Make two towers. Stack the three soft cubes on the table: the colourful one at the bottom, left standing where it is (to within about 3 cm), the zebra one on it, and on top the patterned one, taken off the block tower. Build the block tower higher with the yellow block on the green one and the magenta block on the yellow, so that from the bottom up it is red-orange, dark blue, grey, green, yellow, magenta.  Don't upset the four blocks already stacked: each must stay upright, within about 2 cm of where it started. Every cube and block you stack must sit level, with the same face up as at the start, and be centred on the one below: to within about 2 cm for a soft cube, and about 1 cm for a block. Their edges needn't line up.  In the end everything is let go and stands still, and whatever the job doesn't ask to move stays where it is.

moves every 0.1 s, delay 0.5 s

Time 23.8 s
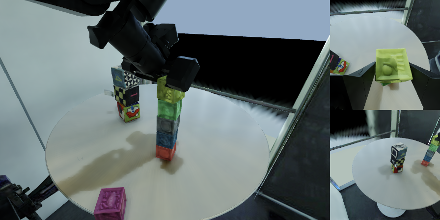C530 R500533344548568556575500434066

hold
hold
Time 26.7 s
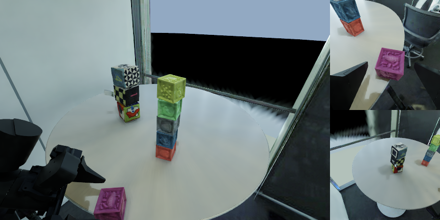C530 R465583298578559522528500404087

hold
hold
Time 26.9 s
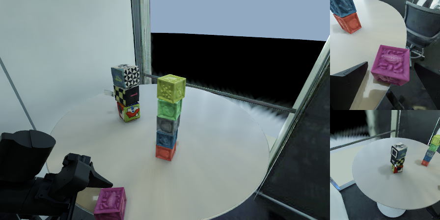C530 R468588298578559522528500404087

hold
R500499500499500500460
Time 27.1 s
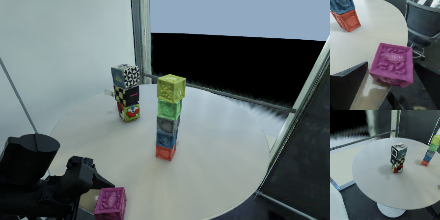C530 R468590299578559523528500404087

R499500500499500500460
R500499500500500500464
R500500499500500500484
R500499500500500500486
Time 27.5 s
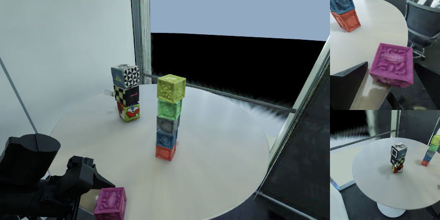C530 R468590299578559523528500404087

R500499500500500500486
R500490500500499500486
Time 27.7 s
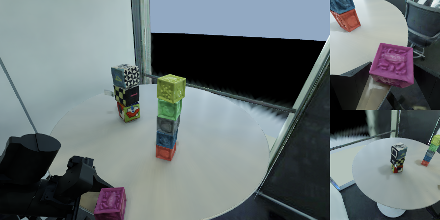C530 R468590299578559522528500404062

R500480500
R501460503499496500490
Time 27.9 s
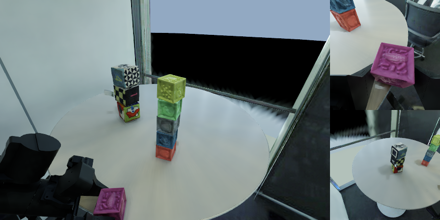C530 R468590299578559522528500404050

R502445506499493500490
R506435510500490500490
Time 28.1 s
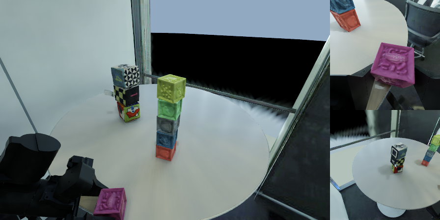C530 R468590299577559522528500404050

R508432513500489500490
R509431516500487499490
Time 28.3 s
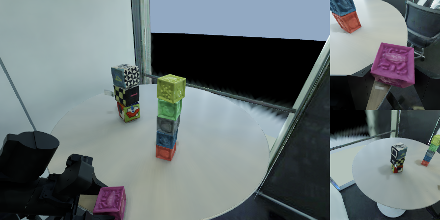C530 R468586299577559523528500404050

R510432518500486499490
R512434520499486500490
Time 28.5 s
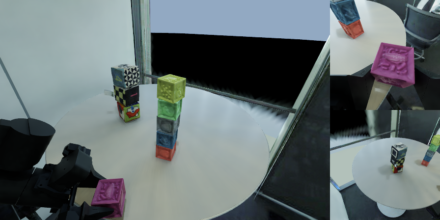C530 R469578299577559524531499405050

R513434523500486500490
R514441523500488500490
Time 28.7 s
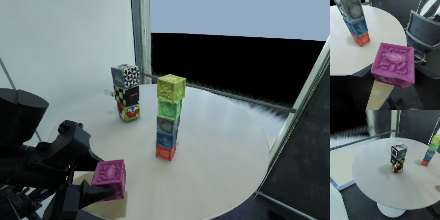C530 R471562303574559532540500408050

R514447522500490500490
R511463518500494500490
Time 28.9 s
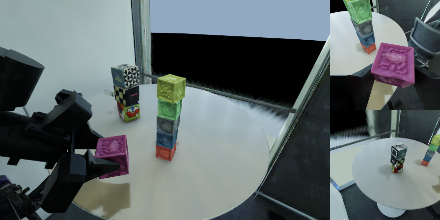C530 R474549306571559538548499412050

R509475513500497500490
R504491507
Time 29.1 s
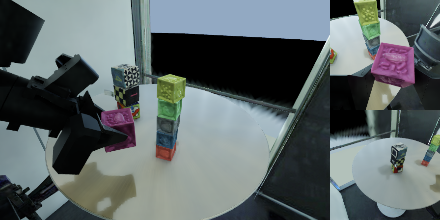C530 R477536311567559545556499417050

R500496502
hold
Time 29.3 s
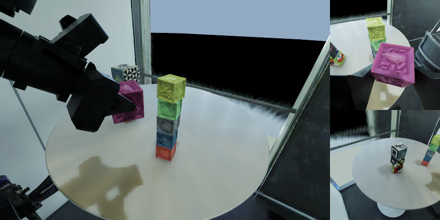C530 R480525315564559549562500421050

hold
hold
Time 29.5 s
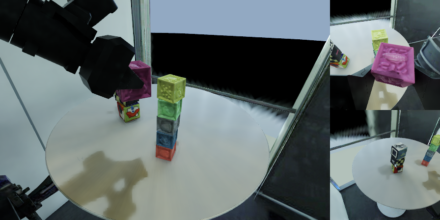C530 R481521318562559551564499423050

R507499510
R514497521500499500490
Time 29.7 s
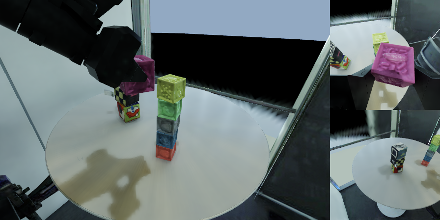C530 R482519319562559551564500423050

R524496537
R531495546
R532497546
R529500542
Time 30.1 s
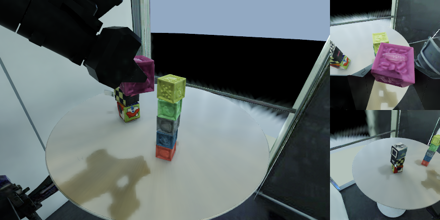C530 R483519320562560552564500423050

R520504529
R512507518
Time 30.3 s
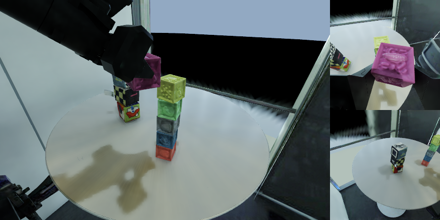C530 R487518327561560552565500424050

R505509507
R503510503
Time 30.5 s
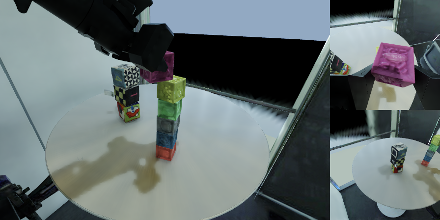C530 R492518334561560552565500424050

R501507501
R500503500
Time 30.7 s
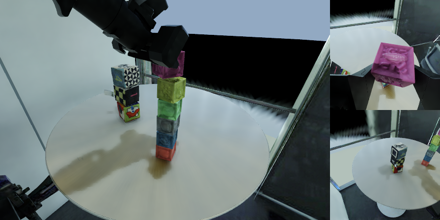C530 R499519343561560552565499424049

hold
hold
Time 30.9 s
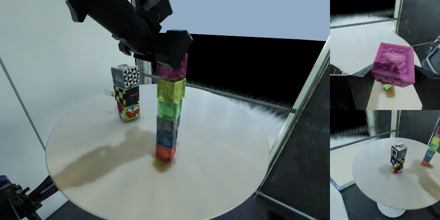C530 R500521345561560552565499424049

hold
hold
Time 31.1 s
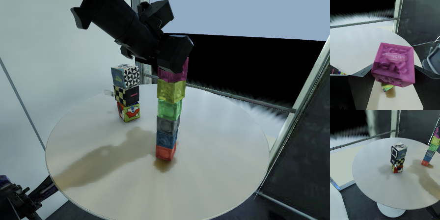C530 R500523345561560552565499424049

R500500500501500500537
R500499500501500500537
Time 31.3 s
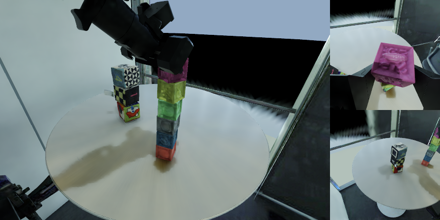C530 R500523345561560552565499424049

R500501501500500500529
R500500500500500499507
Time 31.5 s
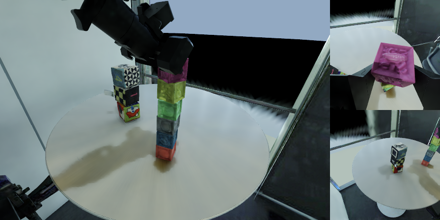C530 R500523345561560552565499424049

hold
hold
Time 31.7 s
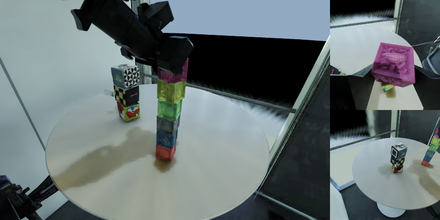C530 R500523345561560552565499424053

hold
hold
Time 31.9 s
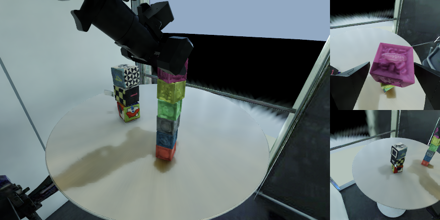C530 R500523345561560552565500424088

hold
hold
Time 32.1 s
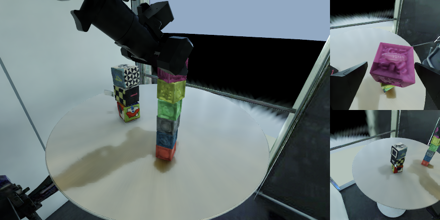C530 R500523345561559552565500424085

hold
R493498495
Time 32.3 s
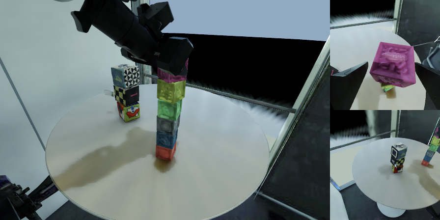C530 R500523345561559552565500424085

R486495490
R476492479
R467489471
R466489470
R469489473
R477492480
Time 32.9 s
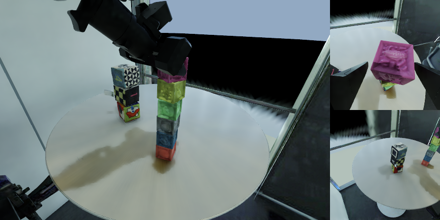C530 R498522343561559552565500424085

R484495486
R492498494
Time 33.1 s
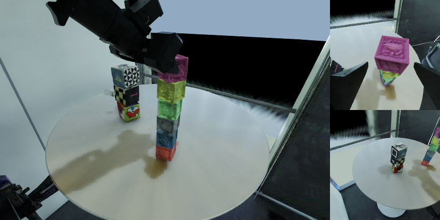C530 R491519338561559552565500424085

R497499498
hold
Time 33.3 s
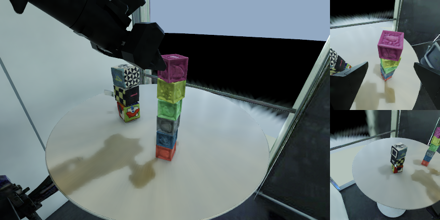C530 R487517333562559552565500424085

hold
hold
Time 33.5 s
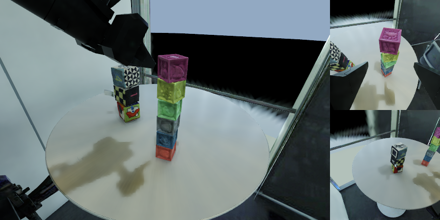C530 R482515329562559552565500424085

hold
hold
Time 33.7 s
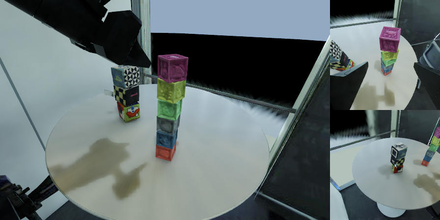C530 R481515329562559552565500424085

hold
hold
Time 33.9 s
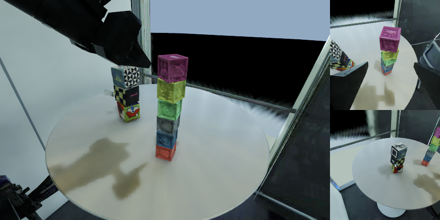C530 R481515329562559552565500424085

hold
hold
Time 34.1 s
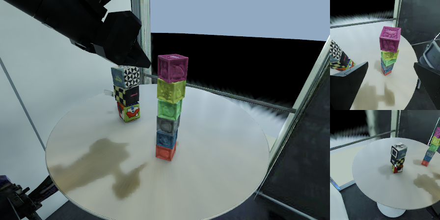C530 R481515329562559552565500424085

hold
hold
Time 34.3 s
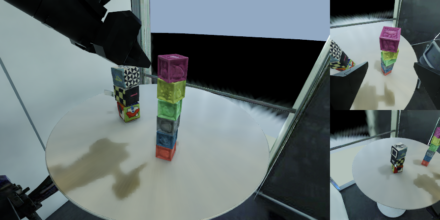C530 R481515329562559552565500424085

hold
hold
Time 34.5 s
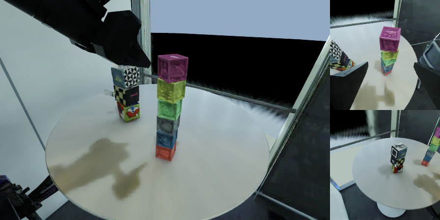C530 R481515329562559552565500424085

done
